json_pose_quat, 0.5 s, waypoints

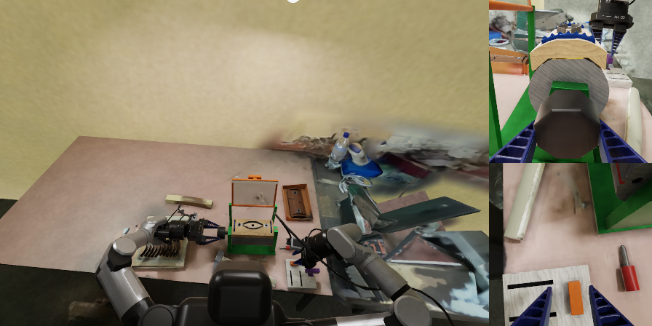R 299 -257 99, 5 50 -86, 99 -10 -1, 36. L 405 73 106, 0 -100 0, -100 0 10, 54. Camera -91 -22 1077, 70 -1 -71, 2 -100 3
{"right": {"position": [0.299, -0.257, 0.099], "rotation": [0.178, -0.717, -0.646, -0.193], "gripper": 0.036}, "left": {"position": [0.405, 0.073, 0.106], "rotation": [0.524, 0.523, -0.476, 0.474], "gripper": 0.054}}

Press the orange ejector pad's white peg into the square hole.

{"right": {"position": [0.303, -0.278, 0.094], "rotation": [0.181, -0.700, -0.665, -0.190]}, "left": {"position": [0.406, 0.073, 0.106], "gripper": 0.030}}
